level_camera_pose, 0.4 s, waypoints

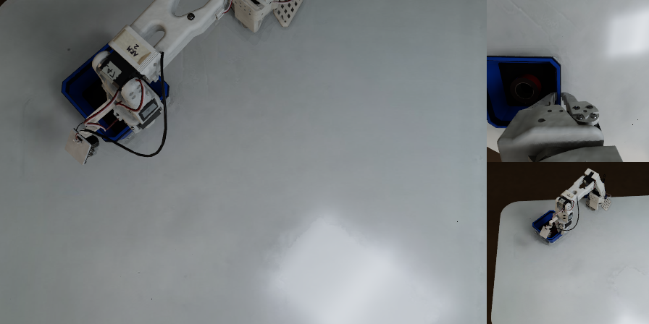R -143 635 168, -5 100 -3, 69 1 -73, 6. Camera 688, -3 98 18, 100 3 0
R464659292495600497569501427006

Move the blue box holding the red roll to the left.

R464656292495600497569501427000
